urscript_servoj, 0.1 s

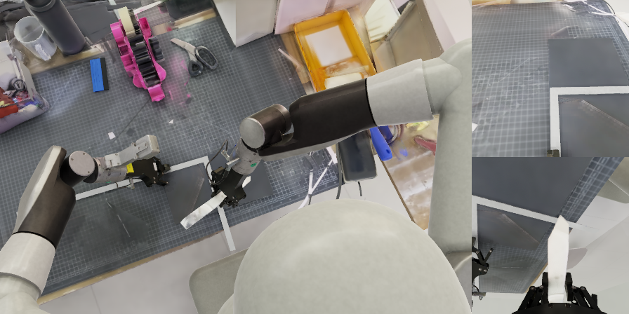R joints 107 23 -124 -102 -113 -22 -37, 293 48 128, -23 44 -87, -93 -36 6, 22. L joints -68 46 99 -68 -39 -5 -54, 433 156 15, -2 -68 -73, -100 4 -1, 0. Camera 120 72 1071, 26 -9 -96, -33 -94 0
servoj([1.8712, 0.4098, -2.1662, -1.7853, -1.9709, -0.3794, -0.6492]) # right
rq_move(174) # right
servoj([-1.1849, 0.8101, 1.7196, -1.1896, -0.6864, -0.0951, -0.9441]) # left
rq_move(255) # left

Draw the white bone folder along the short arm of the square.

servoj([1.8661, 0.4056, -2.1686, -1.7709, -1.9763, -0.3849, -0.6481]) # right
rq_move(255) # right
servoj([-1.1819, 0.8092, 1.7239, -1.1895, -0.6828, -0.0895, -0.9410]) # left
